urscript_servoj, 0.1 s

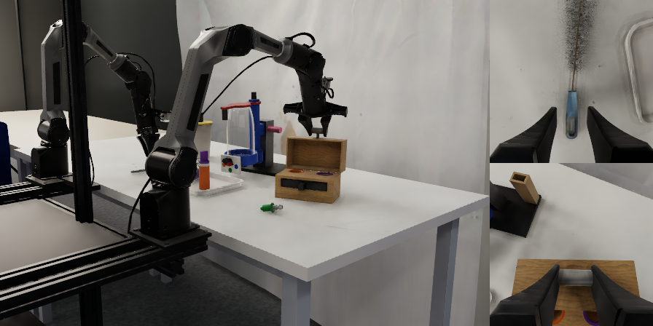R joints -6 114 -95 20 47 -36, 508 -234 162, 50 25 -83, 44 -90 0, 34. L joints -6 94 -50 -16 48 21, 282 246 61, 6 -17 -98, -24 -96 15, 35. Camera -523 -1103 349, 65 73 -20, 75 -66 0
servoj([-0.1068, 1.9909, -1.6539, 0.3513, 0.8133, -0.6204]) # right
rq_move(169) # right
servoj([-0.1009, 1.6390, -0.8738, -0.2763, 0.8304, 0.3705]) # left
rq_move(165) # left

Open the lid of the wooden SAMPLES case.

servoj([-0.0957, 2.0241, -1.6856, 0.3486, 0.7989, -0.6120]) # right
rq_move(255) # right
rq_move(162) # left
